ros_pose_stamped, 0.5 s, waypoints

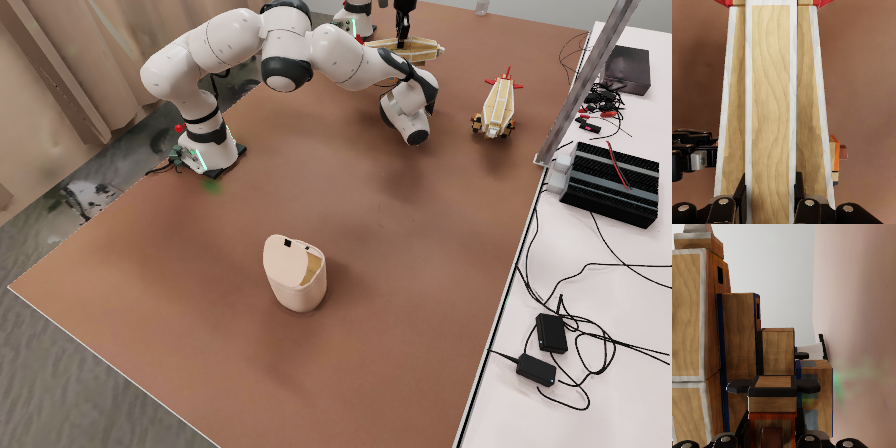R 420 42 128, -53 85 0, -1 -1 -100, 32. L 389 89 225, -3 -1 -100, -52 85 1, 32. Camera 861 -1146 848, -33 52 -78, 87 50 -3
right_pose: {position: {x: 0.4198, y: 0.0420, z: 0.1277}, orientation: {x: -0.683, y: -0.191, z: 0.196, w: 0.678}}
right_gripper: {position: 0.0317}
left_pose: {position: {x: 0.3885, y: 0.0895, z: 0.2253}, orientation: {x: 0.270, y: -0.963, z: 0.001, w: 0.014}}
left_gripper: {position: 0.0322}

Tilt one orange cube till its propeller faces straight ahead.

right_pose: {position: {x: 0.4192, y: 0.0397, z: 0.1280}, orientation: {x: -0.686, y: -0.187, z: 0.192, w: 0.677}}
right_gripper: {position: 0.0000}
left_pose: {position: {x: 0.3886, y: 0.0879, z: 0.2257}, orientation: {x: 0.269, y: -0.963, z: 0.003, w: 0.013}}
left_gripper: {position: 0.0000}
